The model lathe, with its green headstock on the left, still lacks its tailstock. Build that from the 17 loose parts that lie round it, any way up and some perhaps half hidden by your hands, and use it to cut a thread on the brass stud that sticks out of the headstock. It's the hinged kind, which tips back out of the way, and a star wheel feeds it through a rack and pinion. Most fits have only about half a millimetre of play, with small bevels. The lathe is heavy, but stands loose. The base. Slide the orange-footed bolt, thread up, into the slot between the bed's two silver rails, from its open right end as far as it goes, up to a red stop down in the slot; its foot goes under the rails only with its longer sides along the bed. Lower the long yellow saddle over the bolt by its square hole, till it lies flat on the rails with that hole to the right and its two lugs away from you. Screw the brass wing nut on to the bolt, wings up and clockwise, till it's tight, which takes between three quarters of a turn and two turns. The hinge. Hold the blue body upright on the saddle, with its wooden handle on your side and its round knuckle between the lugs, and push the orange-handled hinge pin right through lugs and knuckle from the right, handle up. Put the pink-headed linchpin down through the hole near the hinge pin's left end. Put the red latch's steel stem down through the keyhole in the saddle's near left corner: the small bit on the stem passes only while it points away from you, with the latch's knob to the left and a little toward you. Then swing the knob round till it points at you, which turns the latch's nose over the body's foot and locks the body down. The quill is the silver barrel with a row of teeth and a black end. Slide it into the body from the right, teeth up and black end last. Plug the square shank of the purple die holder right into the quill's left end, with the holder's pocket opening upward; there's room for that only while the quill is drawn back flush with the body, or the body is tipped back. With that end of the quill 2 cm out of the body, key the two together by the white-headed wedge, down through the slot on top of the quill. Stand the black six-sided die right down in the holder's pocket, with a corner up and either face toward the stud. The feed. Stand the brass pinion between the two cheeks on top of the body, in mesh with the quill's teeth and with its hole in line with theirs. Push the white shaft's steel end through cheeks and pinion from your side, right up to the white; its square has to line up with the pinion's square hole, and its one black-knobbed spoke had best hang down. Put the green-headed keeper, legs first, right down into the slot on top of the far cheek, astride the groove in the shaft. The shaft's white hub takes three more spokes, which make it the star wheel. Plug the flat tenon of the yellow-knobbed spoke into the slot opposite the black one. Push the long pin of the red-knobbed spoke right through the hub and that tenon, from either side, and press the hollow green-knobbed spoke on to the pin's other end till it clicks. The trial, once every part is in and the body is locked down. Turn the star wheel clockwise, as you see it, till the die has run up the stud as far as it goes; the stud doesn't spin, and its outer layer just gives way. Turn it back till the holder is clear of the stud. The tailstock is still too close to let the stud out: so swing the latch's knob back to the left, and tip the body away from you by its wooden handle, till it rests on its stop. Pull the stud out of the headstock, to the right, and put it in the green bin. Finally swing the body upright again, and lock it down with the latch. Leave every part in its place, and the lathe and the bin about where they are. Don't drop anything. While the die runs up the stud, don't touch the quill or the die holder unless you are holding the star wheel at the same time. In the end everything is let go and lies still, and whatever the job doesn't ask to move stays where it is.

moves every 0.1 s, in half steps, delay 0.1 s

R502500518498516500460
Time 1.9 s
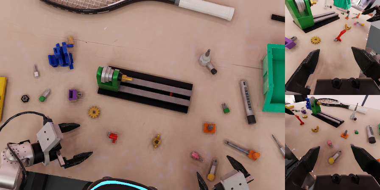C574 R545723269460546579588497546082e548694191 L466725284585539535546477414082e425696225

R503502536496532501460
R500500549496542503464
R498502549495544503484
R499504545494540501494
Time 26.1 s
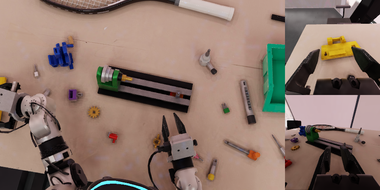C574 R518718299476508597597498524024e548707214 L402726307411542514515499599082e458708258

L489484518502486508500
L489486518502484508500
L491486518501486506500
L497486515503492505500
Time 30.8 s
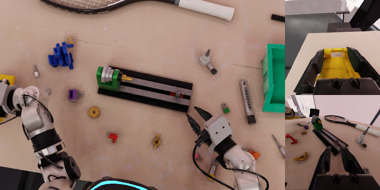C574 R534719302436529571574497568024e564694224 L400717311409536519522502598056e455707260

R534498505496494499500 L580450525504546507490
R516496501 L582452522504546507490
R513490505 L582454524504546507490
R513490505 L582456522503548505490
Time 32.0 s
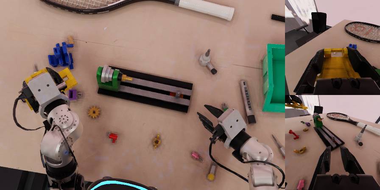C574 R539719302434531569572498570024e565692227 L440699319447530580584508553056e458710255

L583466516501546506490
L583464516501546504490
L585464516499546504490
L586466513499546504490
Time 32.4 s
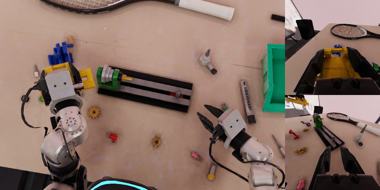C574 R539719302434530569572498570024e565692227 L456692322472528592596512525056e458707261

L589472515496548503490
L563486508495534497490
L564494505497522495490
L570500504500514492490e504494509
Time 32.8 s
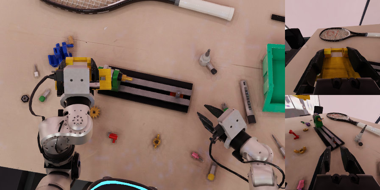C574 R539719302434530569572498570024e565692227 L467688324491529595599514505056e456703266

L583494508502512489490e510492510
L575504509504510491490
L567512509502508489490
L551514508503504493490
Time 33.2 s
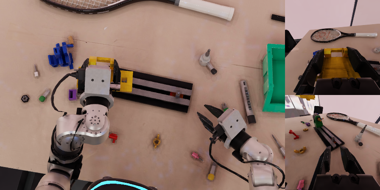C574 R539719302434530569572498570024e565692227 L480689324501528596599511495056e457703267

L540510508503502493490
L532508506503502493490
L524506505503500493490
L520504506503500493490
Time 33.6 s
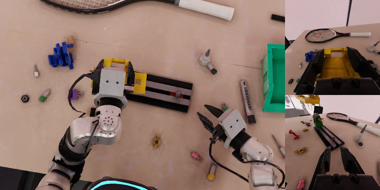C574 R539719302434530569572498570024e565692227 L487692325506528596599509491056e458704266

L515502505503498493490
L511502506503498493490
L511502506501498496490
L511500506
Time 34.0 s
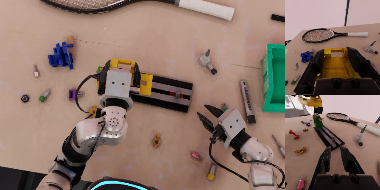C574 R539719302434530569572498570024e565692227 L491694325508527596599508489056e458704266

L507498507503496495490
L504492507503496493490
L499490506503496495490
L495492505503496495490
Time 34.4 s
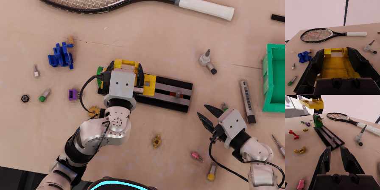C574 R539719302434530569572498570024e565692227 L492695325509528596599508489056e458704266

L495490505503496495490
L497490505503496495490
L497492505
L497494505
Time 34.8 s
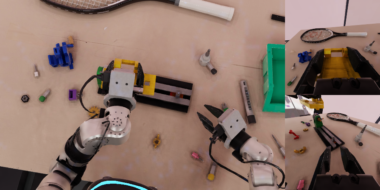C574 R539719302434530569572498570024e565692227 L492694325508527596599506490056e458704266

L496496503
hold
hold
L510504500
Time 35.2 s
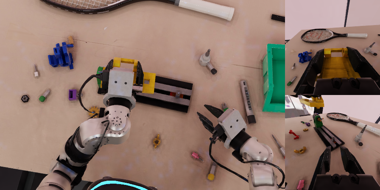C574 R539719302434530569572498570024e565692227 L492694326508526596599506491056e459704266

L516510501500504500490
L525514501
L527516501502506498490
L525518501
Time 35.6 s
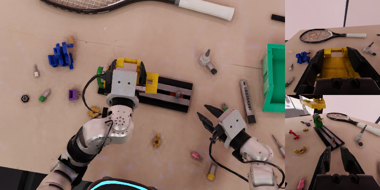C574 R539719302434530569572498570024e565692227 L495695326509526596599505490056e459704265

L525518501502504498490
L522522500500504498490
L524522499
L524522499500504498490
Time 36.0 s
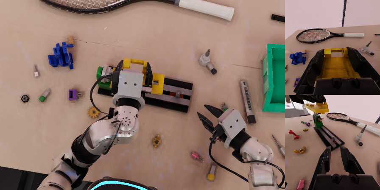C574 R539719302434530569572498570024e565692227 L498698326511525596599504488056e460705265

L524520499
L524520499502504498490
L524522499
L522522500500506498490
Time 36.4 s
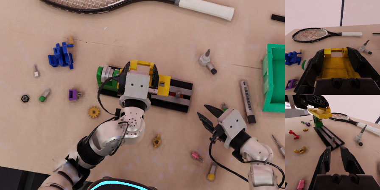C574 R539719302434530569572498570024e565692227 L502701327513525596599503486056e461705264

L522522500
L522522500500504498490
L522522500502504498490
L522520500
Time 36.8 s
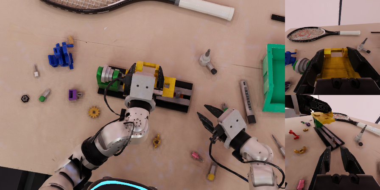C574 R539719302434530569572498570024e565692227 L505705327515525596599502484056e462705264

L520520500
L522522498500504498490
L520522498
L520522498502504498490
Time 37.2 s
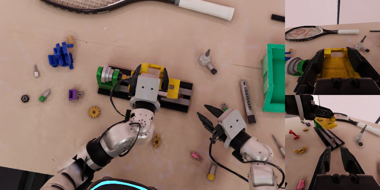C574 R539719302434530569572498570024e565692227 L509708327517524596598502483056e463706263

L520524498
L514516497
L514514497502504498490
L514512497
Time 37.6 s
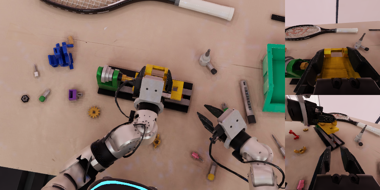C574 R539719302434530569572498570024e565692227 L511711328518524595598501481056e464706262

L516514497
L514514497
L514514497502504498490
L512514498
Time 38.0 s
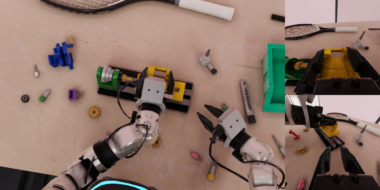C574 R539719302434530569572498570024e565692227 L513714328519523595598501480056e465706262

L511510496
L507506496
L507502495
L505500495
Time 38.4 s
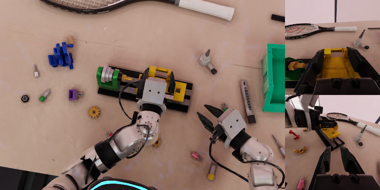C574 R539719302434530569572498570024e565692227 L513716328520523595598500480056e465706262

L505498495
L505500495
L505498497
L504498497
hold
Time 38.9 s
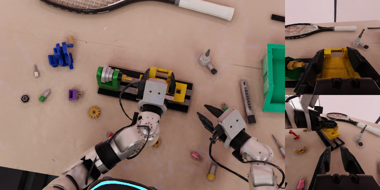C574 R539719302434530569572498570024e565692227 L514716328520523595598500479056e465706261

hold
hold
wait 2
L500506500
L498512500499500496490
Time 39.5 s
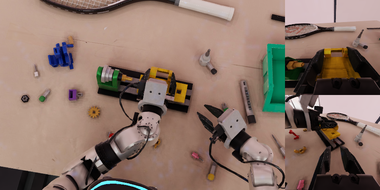C574 R539719302434530569572498570024e565692227 L514716327521523595598500479056e465706261

L498514500
L498514500
L498510502
L500512500
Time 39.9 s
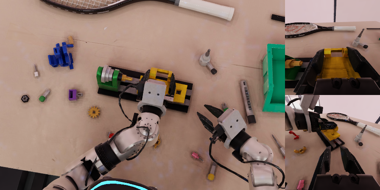C574 R539719302434530569572498570024e565692227 L514717327521522595598498479056e465707261

L500512500
L500512500
L500510500
L500512500
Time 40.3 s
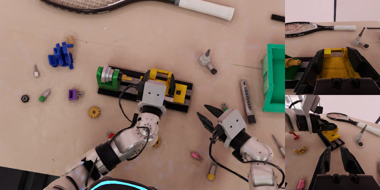C574 R539719302434530569572498570024e565692227 L514719328521522595598498479056e465707260

L500508500
L500506500
L500504500
L500504500
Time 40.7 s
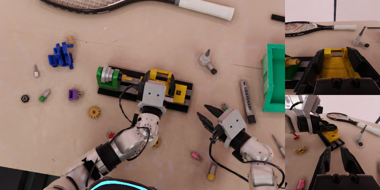C574 R539719302434530569572498570024e565692227 L514719328521522595598498479056e466707260

L500504500
hold
hold
hold
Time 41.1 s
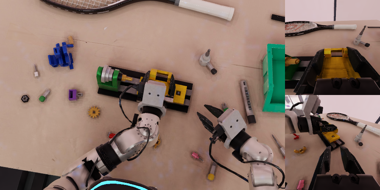C574 R539719302434530569572498570024e565692227 L514720327521523595598498479056e466707260

L500506500
L500512500
L500516500
L500516500
L500514500
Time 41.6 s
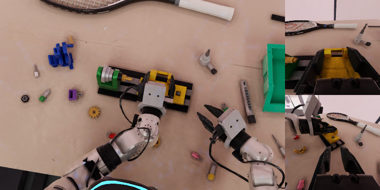C574 R539719302434530569572498570024e565692227 L514722328521523595598498479056e466707260

L500514500
L498514500
L500500500
L500500500500500500490
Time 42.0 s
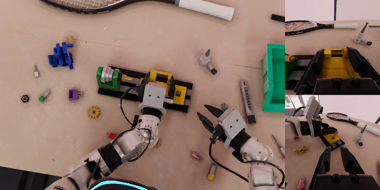C574 R539719302434530569572498570024e565692227 L514722328521521596598498479056e466707260

hold
hold
hold
hold
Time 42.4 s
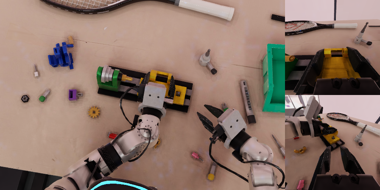C574 R539719302434530569572498570024e565692227 L514722328521521596598498479056e466707260

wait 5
L500500500500500500514
L500500500500500500513
L500500500500500500512
L500504498
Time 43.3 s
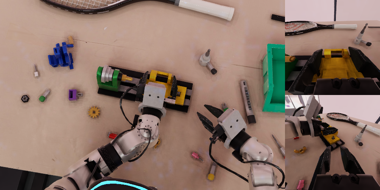C574 R539719302434530569572498570024e565692227 L514722328521520596598498479068e466707260

L500504498
hold
hold
L498500488
L495494476
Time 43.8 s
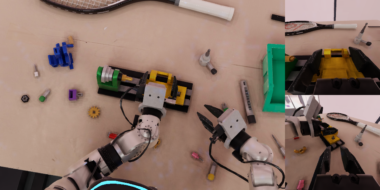C574 R539719302434530569572498570024e565692227 L514722327521521596598498479068e466707259

R482506483497488496537 L490486459
R463512467494476491537 L487480447
R450514453491466487524 L484474450502516500500
R447520449489464486505 L482472459504532499500
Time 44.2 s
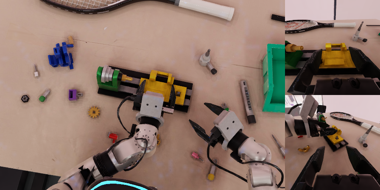C574 R534719299428534561564497577060e566691227 L512720319523522595597498477068e460709256

R449522447489464486500 L477472466502542498500
R449522449489464486500 L484474462499546494500
R449518451491466485500 L482474463499546494500
R452518453491466487500 L479476467501544496500
